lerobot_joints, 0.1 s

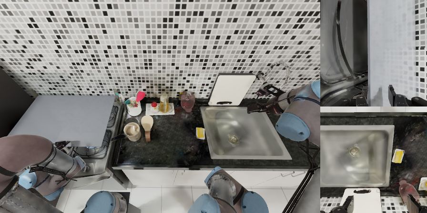R joints 45 -126 111 -95 -71 -41, 373 -397 451, 45 0 -89, 0 100 1, 87. L joints 140 -59 140 -214 -129 125, 341 688 109, 82 0 -57, 57 0 82, 37. Camera -49 71 1006, 63 1 -78, 1 -100 0
{"right_j1.pos": 44.8, "right_j2.pos": -125.9, "right_j3.pos": 111.5, "right_j4.pos": -94.6, "right_j5.pos": -71.4, "right_j6.pos": -41.3, "right_grip.pos": 100, "left_j1.pos": 140.3, "left_j2.pos": -59.2, "left_j3.pos": 140.2, "left_j4.pos": -213.9, "left_j5.pos": -128.7, "left_j6.pos": 125.1, "left_grip.pos": 42}

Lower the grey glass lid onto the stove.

{"right_j1.pos": 44.8, "right_j2.pos": -125.9, "right_j3.pos": 111.5, "right_j4.pos": -94.6, "right_j5.pos": -71.4, "right_j6.pos": -41.3, "right_grip.pos": 100, "left_j1.pos": 140.6, "left_j2.pos": -58.4, "left_j3.pos": 140.1, "left_j4.pos": -214.7, "left_j5.pos": -129.0, "left_j6.pos": 125.4, "left_grip.pos": 41}
